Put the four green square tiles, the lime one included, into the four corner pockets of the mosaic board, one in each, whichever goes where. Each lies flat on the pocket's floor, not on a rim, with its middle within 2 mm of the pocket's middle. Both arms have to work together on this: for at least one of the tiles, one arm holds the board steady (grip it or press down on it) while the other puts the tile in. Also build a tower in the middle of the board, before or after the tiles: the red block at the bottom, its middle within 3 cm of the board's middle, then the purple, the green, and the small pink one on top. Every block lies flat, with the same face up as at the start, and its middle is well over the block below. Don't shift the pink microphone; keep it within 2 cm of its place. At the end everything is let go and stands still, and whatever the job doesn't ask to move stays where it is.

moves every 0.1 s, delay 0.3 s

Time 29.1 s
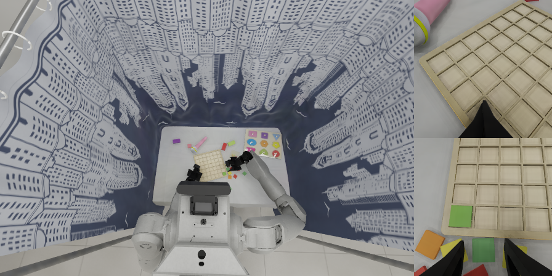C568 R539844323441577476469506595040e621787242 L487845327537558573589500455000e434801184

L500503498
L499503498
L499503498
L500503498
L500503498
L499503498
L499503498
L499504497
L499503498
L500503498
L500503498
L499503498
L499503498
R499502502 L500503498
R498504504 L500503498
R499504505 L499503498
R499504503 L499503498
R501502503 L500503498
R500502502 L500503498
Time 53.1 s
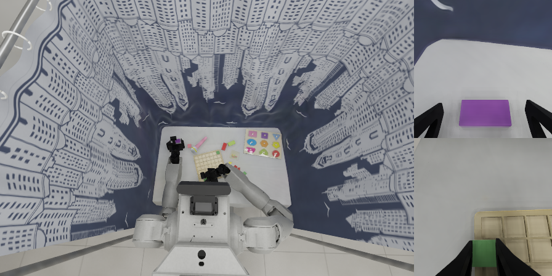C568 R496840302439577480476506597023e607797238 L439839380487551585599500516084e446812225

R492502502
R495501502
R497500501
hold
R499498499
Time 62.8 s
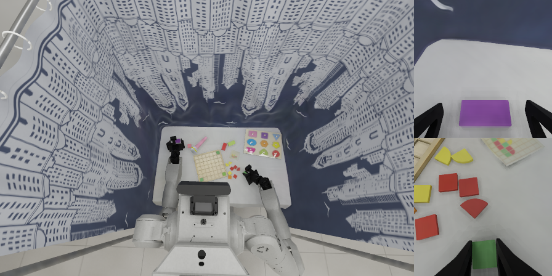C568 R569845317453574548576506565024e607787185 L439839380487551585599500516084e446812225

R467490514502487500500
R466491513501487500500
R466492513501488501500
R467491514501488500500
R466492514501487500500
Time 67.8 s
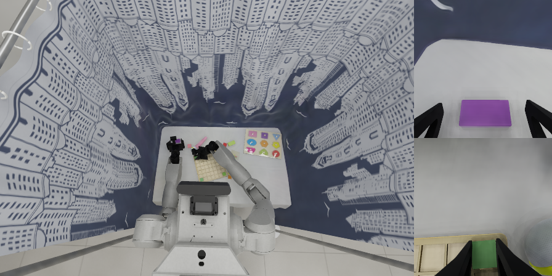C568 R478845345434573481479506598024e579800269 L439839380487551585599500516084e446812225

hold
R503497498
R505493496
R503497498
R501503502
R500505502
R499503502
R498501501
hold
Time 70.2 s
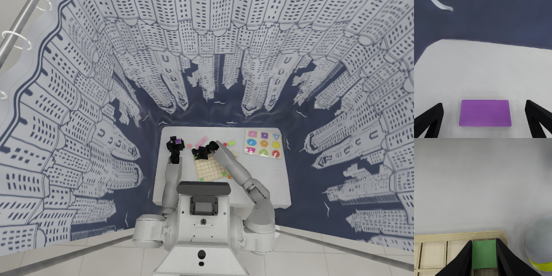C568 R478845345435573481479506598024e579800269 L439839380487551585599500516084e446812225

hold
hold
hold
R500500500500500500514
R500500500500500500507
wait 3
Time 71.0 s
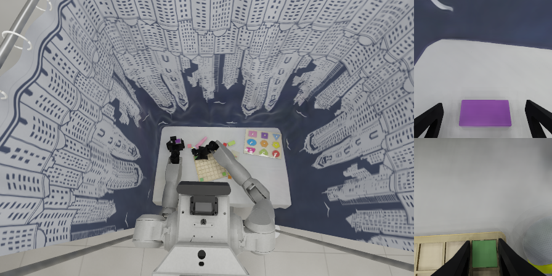C568 R478845345434573481479507598031e579800269 L439839380487551585599500516084e446812225

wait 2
R500494500
R500488500
R510486504500503499500
R519485508501506499500
R532491513501509498540
R537496514501509498540
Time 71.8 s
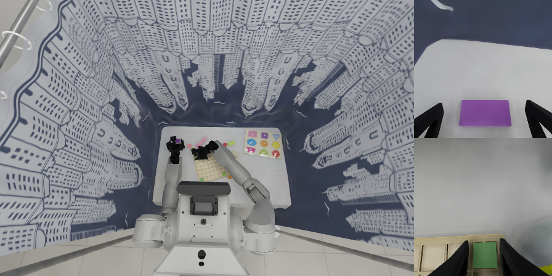C568 R478843345434573481479507598032e580800269 L439839380487551585599500516084e446812225

R537500510500509498540
R524502504499506498520
R524502504499506498508
R528498510501508499500
R534498511501509499500
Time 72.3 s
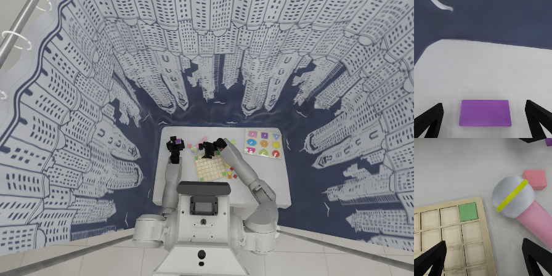C568 R492837353435575492493504600081e588799266 L439839380487551585599500516084e446812225

R527502507500506498500
R526503506499506498500
R529501510500508498500
R534502510500509498500
R526503506499506498500
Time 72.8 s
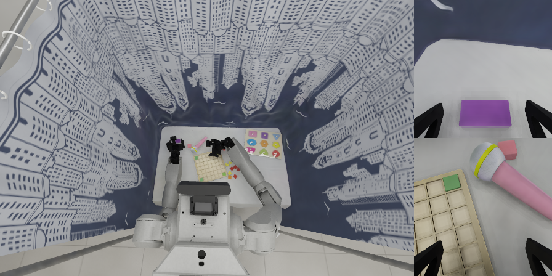C568 R505835358436576502505502600084e594797263 L439839380487551585599500516084e446812225

R525503507499506498500
R529502511500508498500e506500491
R532504510500508498500e506501490
R525505505499506499500
R519507504499505499500
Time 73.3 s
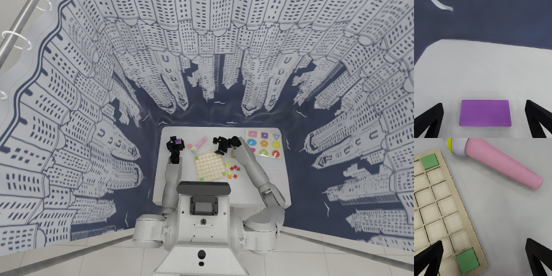C568 R518834364438578510517501598084e599796261 L439839380487551585599500516084e446812225

R518508504500505498500
R516509503499505498500
R515508502499504499500
R513506502500503499500
R511505501
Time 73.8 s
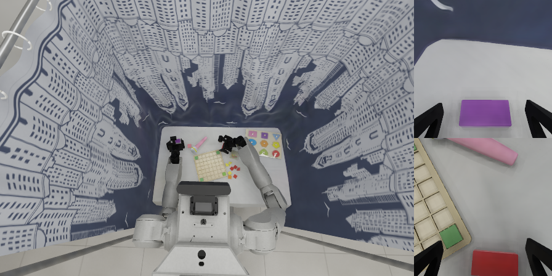C568 R528835367441579516526500596084e600796258 L439839380487551585599500516084e446812225

R509505500499502499500
R509505501
R509504502500503499500
R510505501500503499500
R507504499
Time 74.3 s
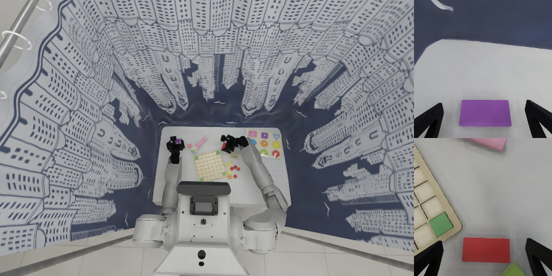C568 R532837369442580519530500595084e601796257 L439839380487551585599500516084e446812225

R504504498
R502503498
R502503498
R502502498
R502503498
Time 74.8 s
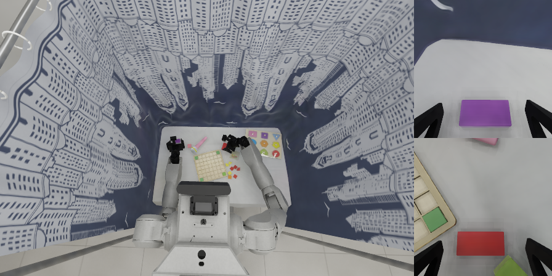C568 R535838370443580520533499595084e602796256 L439839380487551585599500516084e446812225

R502502499
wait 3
R494509499500500500494
R488518498500500500494
R489521498
R491520496
R496512498
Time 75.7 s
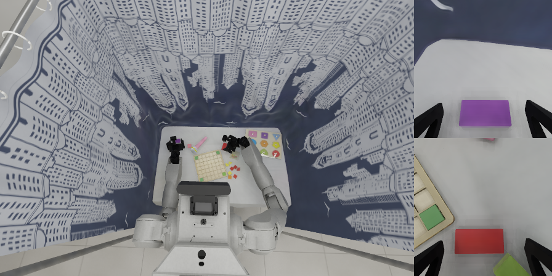C568 R535840370444580521534499594081e601796256 L439839380487551585599500516084e446812225

R498504499
R498499500500500500494
R498499500500500500494
R498500500500500500488
R498500500500500500488
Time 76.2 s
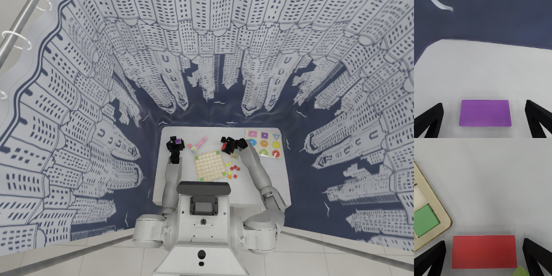C568 R533846369444580520534500594077e599798255 L439839380487551585599500516084e446812225

R498499500500500500488
R498499500500500500488
R499500500500500500488
R500500501500500501489
R500500500500500500494
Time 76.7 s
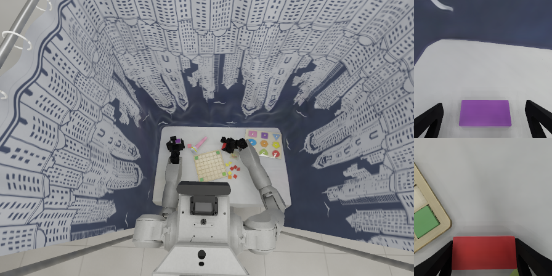C568 R533846369444580520534500594060e598798255 L439839380487551585599500516084e446812225

R499500500500500500494
R500489500500500500494
R500480500500500500504
R494479492501496500500
R492485485501493500500
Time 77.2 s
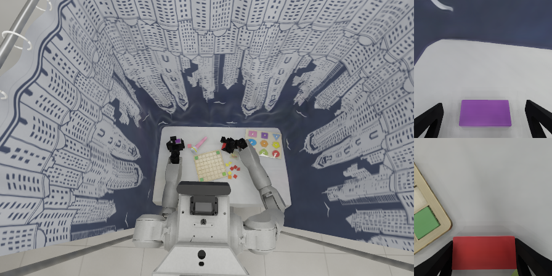C568 R533846369444580520535500594059e599798255 L439839380487551585599500516084e446812225

R488490477500491500500
R482494471500490500500
R481495470500489500500
R481498468500489500500
R483500470500490499500
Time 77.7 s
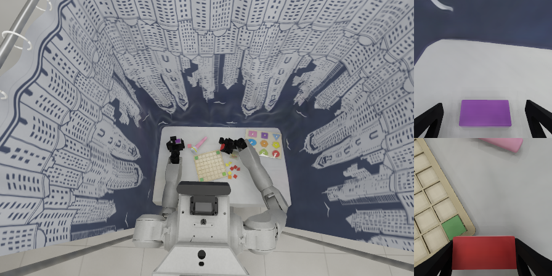C568 R528838363442580516526500597059e602797255 L439839380487551585599500516084e446812225

R483499470500490500500
R482500469500490500500
R483502470500490500500
R484503472500490500500
R490502482500494500500
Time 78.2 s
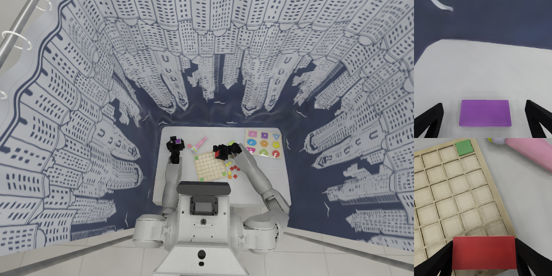C568 R517836348440580505508500600059e604797252 L439839380487551585599500516084e446812225

R493503486500495499500
R493506486500495499500
R494505489501495500500e496503496
R494505490500496500500e496503496
R493505489499497500500
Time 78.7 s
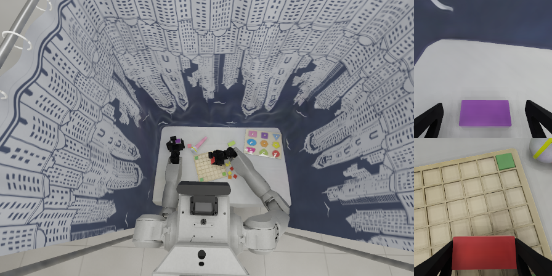C568 R510838338440580497495500600059e604797250 L439839380487551585599500516084e446812225

R495503492500497500500
R496502493500497500500
R496502494500497501500
R496502494
R496502495500498500500
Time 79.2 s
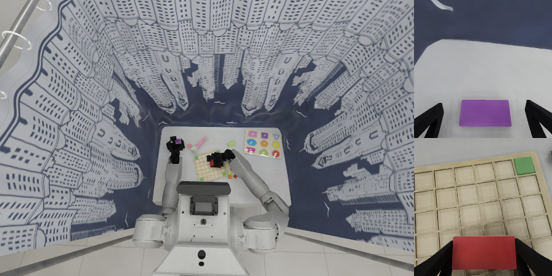C568 R507840333441580493489500599059e603798249 L439839380487551585599500516084e446812225

R498502495
R499501498
hold
hold
hold
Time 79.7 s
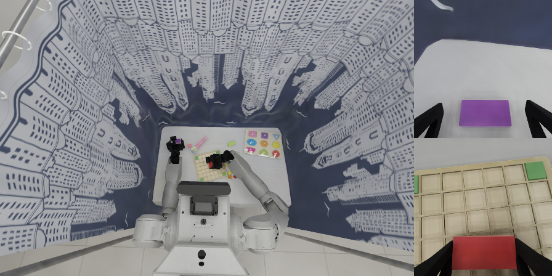C568 R506841331441580491486501599059e603798249 L439839380487551585599500516084e446812225

hold
R499504498 L500507506500501500494
R497507497 L500513511500502500494
R498507497 L500518509
R498507497 L499520503
R499506498 L500514500
R500504499 L501509499
R499502499500501500519 L501504499500500500494
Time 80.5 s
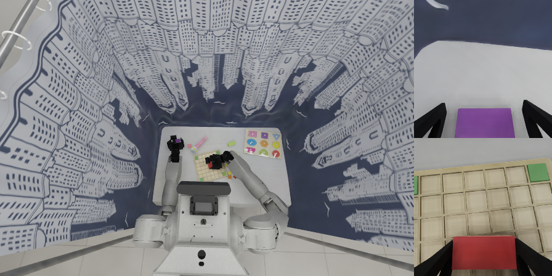C568 R505842330441580491485500599059e602798248 L438842383487550586599500515079e445812228

R499502499500501500519 L501503499500500500494
R500502498500500500512 L501503498500500500488
R500501499 L500502499500500500488
L501502500500500500488
L501501500500500500488
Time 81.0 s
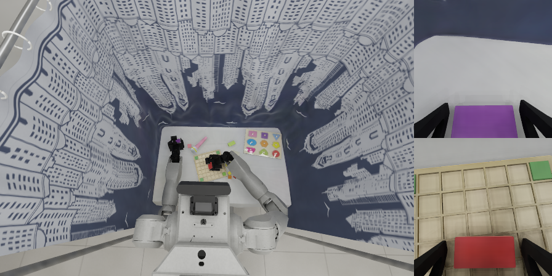C568 R505843330441580491485500599076e602798248 L439844383488550586599500514070e445812228

L500501499500500500489
L500501499500500500490
L500500500500500500494
L500500500500500500494
R500486500 L500490500500500500494
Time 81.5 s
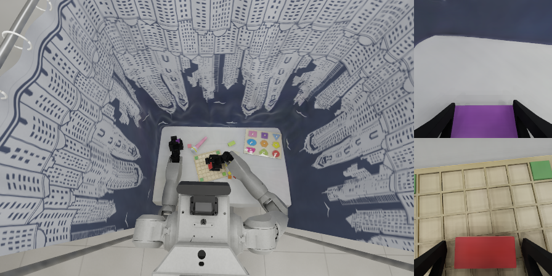C568 R505843330441580491485500599077e602798248 L439844384488550586599500514059e445812228

R500472500 L500480500500500500504
R503474505500504501500 L505475496500502500500
R508485511501508501500 L510472494501504500500
R515493516500511502508 L519479486501506500500
R516498513499512502508 L525484481500508500500e489499480
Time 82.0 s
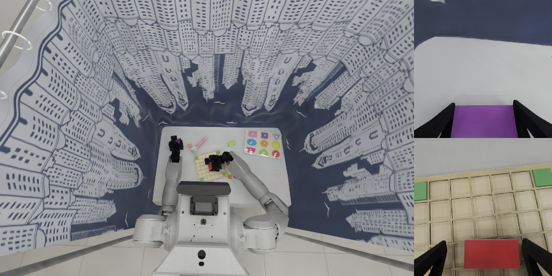C568 R504839328441580490485501599077e603798247 L439841383488551585599500514059e444812227

R515500511499512502500 L526487479500508500500e490498480
R515499512499512503500 L524488479500507500500
R515499514499512503500 L524489479501507500500
R514499514499512502500 L526491479501507500500
R512499514500512503500 L527493478500507501500
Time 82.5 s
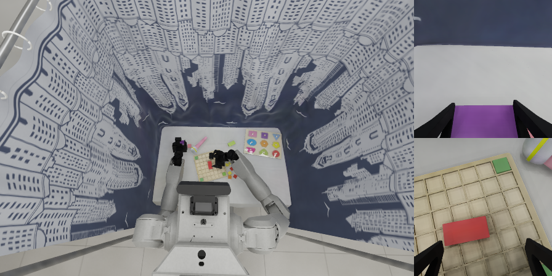C568 R512835337438578504506499600083e603798244 L451833376499550586600499502059e442811221

R513499515500513503500 L527492478500507501500
R513501513499512503500 L527492480500507500500
R512501513500512503500 L526494479501507500500
R513501515500513503500 L526495478501508501500
R513501513500512503500 L526495479500508501500
